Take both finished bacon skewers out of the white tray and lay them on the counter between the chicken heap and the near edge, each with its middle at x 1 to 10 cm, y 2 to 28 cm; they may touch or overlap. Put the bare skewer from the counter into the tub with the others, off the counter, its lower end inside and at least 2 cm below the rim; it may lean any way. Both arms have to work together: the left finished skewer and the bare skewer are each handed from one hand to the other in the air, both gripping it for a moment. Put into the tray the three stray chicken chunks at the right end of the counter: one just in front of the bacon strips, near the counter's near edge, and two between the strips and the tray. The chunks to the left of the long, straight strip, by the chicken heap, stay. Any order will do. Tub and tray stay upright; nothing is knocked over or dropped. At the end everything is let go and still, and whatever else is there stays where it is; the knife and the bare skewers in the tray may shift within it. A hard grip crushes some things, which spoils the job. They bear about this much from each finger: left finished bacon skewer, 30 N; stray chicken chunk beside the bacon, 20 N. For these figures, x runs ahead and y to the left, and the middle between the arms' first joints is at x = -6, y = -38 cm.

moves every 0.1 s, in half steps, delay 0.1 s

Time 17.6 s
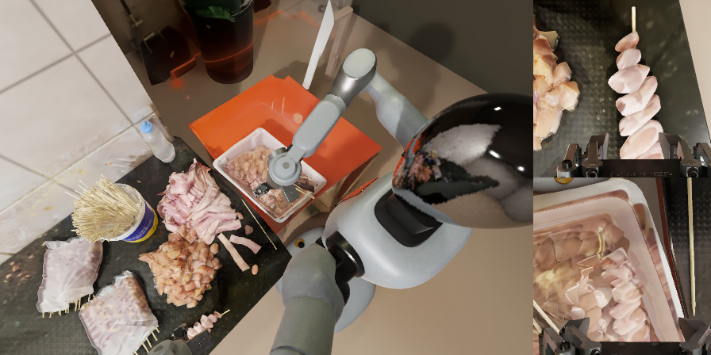C566 R497738339480597514413489453080e565641395 L437737215486599506549512413051e496585197

R498526506504504500484
R499526504504504500484e483490489
R499526504503504499484e483490489
R499524508504504500484
R499526508504504501485
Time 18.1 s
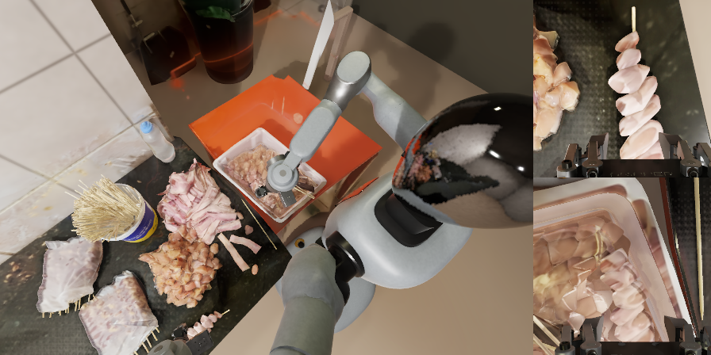C566 R496744339480596517411490455056e562641393 L437737215486599506549512413051e496585197

R498530506502502501490
R498530506501502498495
R497530507
R495530507
R497532507
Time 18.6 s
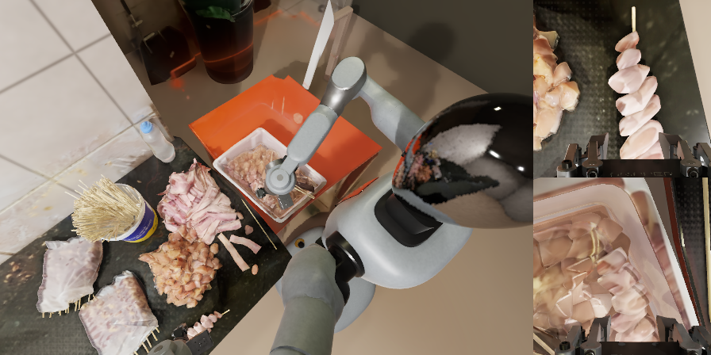C566 R495751341480596519411490456044e560645392 L437737215486599506549512413051e496585197

R497530507
R500522506
R500518506
R499518504
R500514504502500501492
